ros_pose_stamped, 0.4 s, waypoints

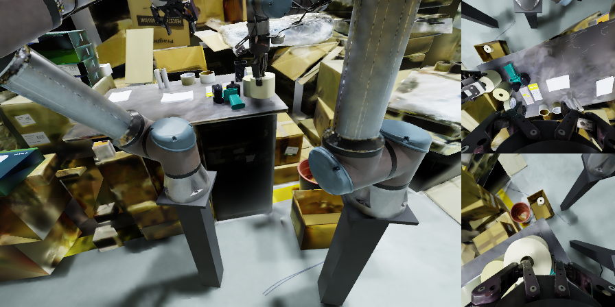R 403 58 887, 8 -3 -100, -97 24 -9, 44. L 370 341 1080, 46 0 -89, 2 100 0, 88. Camera -475 19 1159, 79 17 -58, 16 -98 -8
right_pose: {position: {x: 0.4031, y: 0.0576, z: 0.8871}, orientation: {x: -0.617, y: 0.786, z: -0.038, w: 0.021}}
right_gripper: {position: 0.0437}
left_pose: {position: {x: 0.3702, y: 0.3412, z: 1.0803}, orientation: {x: 0.008, y: 0.971, z: -0.001, w: 0.238}}
left_gripper: {position: 0.0876}

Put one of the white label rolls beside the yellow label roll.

right_pose: {position: {x: 0.4031, y: 0.0703, z: 0.8513}, orientation: {x: -0.618, y: 0.785, z: -0.037, w: 0.020}}
right_gripper: {position: 0.0546}
